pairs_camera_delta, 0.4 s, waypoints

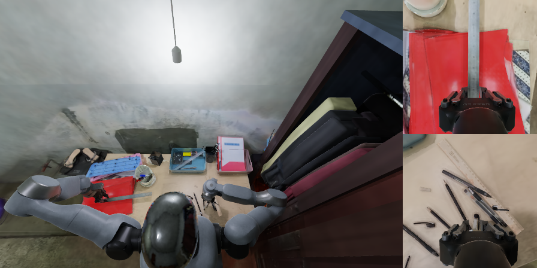R 42 487 1142, -3 61 80, 90 35 -24, 25. L -657 461 1110, 7 61 79, 16 77 -61, 26. Camera 1238, 2 -62 -79

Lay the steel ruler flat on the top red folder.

R: position x=+0 y=+7 z=-5 rotation rx=-1.3 ry=+0.5 rz=+0.3 grip=-1 | L: position x=-82 y=+7 z=-7 rotation rx=+0.2 ry=-0.5 rz=+0.0 grip=-26
